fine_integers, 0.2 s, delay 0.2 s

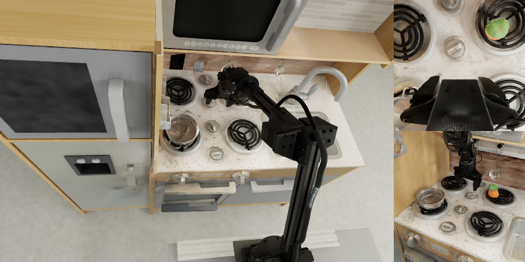R 439 45 161, 24 -2 -97, -10 -100 -1, 55. Camera 3 250 767, 47 -18 -86, -9 -98 16
43888,4486,16083,31098,-1550,3812,5534

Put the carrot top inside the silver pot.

47499,-137,15845,30553,-2313,5480,5562
